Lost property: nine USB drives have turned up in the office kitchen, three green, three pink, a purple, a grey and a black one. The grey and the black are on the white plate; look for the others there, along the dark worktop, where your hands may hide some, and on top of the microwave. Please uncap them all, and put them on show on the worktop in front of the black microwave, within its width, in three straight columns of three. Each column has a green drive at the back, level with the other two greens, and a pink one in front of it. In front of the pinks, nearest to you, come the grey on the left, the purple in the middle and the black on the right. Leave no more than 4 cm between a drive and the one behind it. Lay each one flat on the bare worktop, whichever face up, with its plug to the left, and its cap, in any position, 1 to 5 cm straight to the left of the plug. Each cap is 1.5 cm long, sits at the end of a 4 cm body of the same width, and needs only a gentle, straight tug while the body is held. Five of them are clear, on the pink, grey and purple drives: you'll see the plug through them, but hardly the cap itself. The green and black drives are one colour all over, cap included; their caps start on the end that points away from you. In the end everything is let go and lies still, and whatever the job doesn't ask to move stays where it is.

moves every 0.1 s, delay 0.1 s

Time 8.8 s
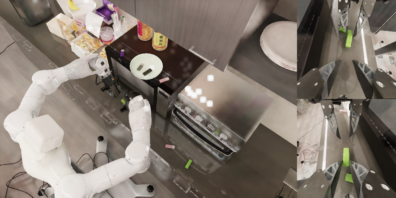C559 R467800423461579548579501562017e491726316 L454799437537586466432500426033e362734419

R495506510500488499490 Le499491501
R494507511500489499490 L498501500
R499506507500494499490
R500507504
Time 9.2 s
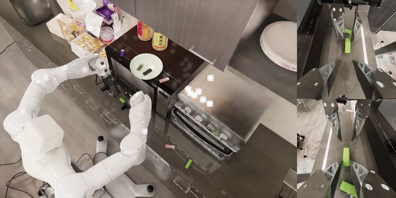C559 R464801427455579543569500573017e486727323 L454799437537586466432500426033e362732420

R497507503
R495507503500498500490
R496507504
R497507503 Le500493501
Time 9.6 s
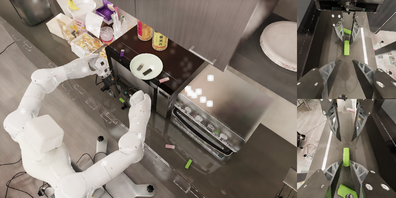C559 R463803428455579542568500573017e484728325 L454799437537586466432500426033e362732420

R496507502 Le500492501
R498505502
R499502501
hold
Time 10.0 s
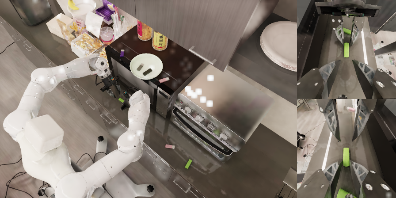C559 R462805429455579542568500574017e483729326 L454799437537586466433500426033e362731420

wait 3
R499501501 L504508497
R498501502 L507515493501500500500
R497501503 L506517491
R497501503 L505512493
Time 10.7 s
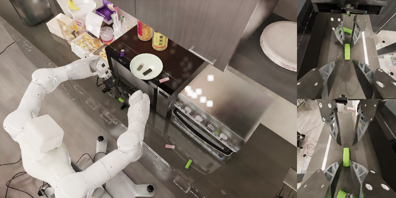C559 R462805429455579542568500574017e483729327 L456803435537586467433501426033e363732420

R498501501 L503508497
L502507498
L500504499500499501466
L500502499500500501466
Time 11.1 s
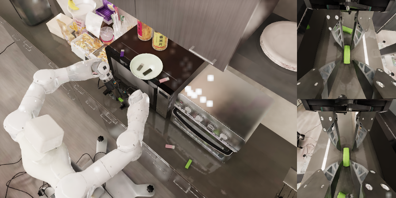C559 R461805430455579542568499574017e482729327 L457806434537587467433500426018e364733419

L500501499500500500482
L500501499500500500484
L500501499500500500484
L500501499500500500484
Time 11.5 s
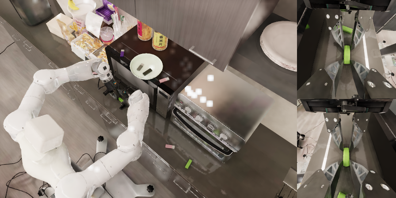C559 R461805430455579542568500574017e482730327 L457806434537587467433501426016e364733419

L495501504
L490501508
L490501508
R501501500 L492501507
